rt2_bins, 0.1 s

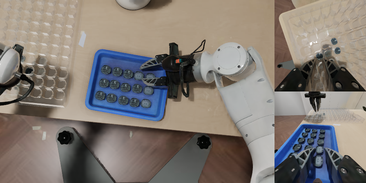R 499 -11 32, -1 82 -58, 100 1 -1, 32. L 467 341 38, 6 16 -99, 93 -36 0, 13. Camera 296 19 869, 18 -1 -98, 5 -100 2

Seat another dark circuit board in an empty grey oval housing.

0 128 129 127 128 128 128 161 128 128 125 128 128 128 212
